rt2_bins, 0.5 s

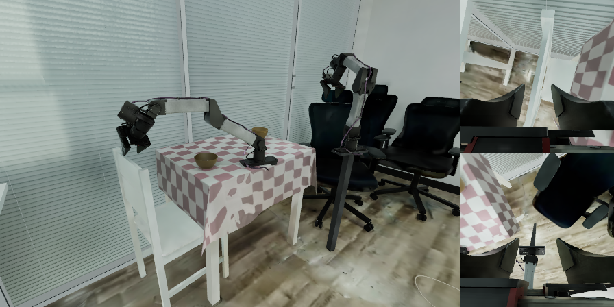R 272 -353 309, 47 0 -88, 1 -100 1, 87. L 28 919 123, 58 51 -64, 57 -81 -13, 61. Camera -967 801 434, 89 -31 -33, -32 -95 1

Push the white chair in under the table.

0 128 128 128 128 128 128 0 134 141 92 127 129 127 79
